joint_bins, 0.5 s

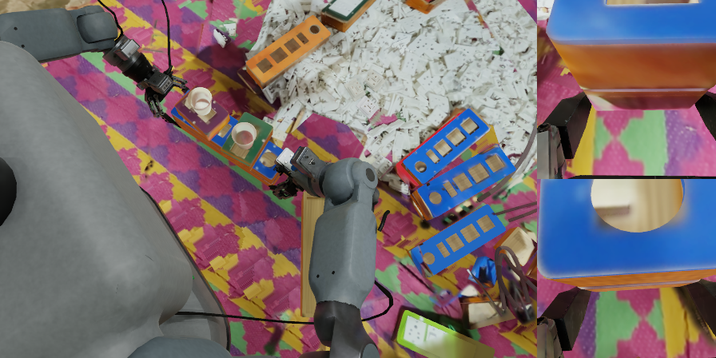R joints -34 67 -32 73 -15 -9 -62, 337 30 80, -18 49 -85, 94 35 -1, 77. L joints 87 -47 -28 -71 -6 -26 58, 236 301 79, 26 -72 -64, -94 -35 1, 77. Camera 147 -193 1126, 15 21 -97, 82 -58 0

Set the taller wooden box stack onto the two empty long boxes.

105 90 146 172 141 108 139 150 110 131 142 109 136 143 141 151
